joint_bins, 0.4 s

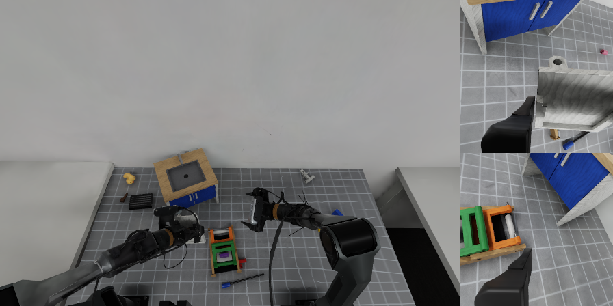R joints 13 102 -39 -74 -39 10, 328 -86 137, 36 71 -61, 92 -17 35, 98. L joints -46 70 -33 16 24 -62, 219 107 191, 47 -36 -81, -10 -93 36, 84. Camera -78 -27 965, 63 1 -78, 1 -100 0

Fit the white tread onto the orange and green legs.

128 128 128 128 128 128 254 137 150 113 99 142 110 109
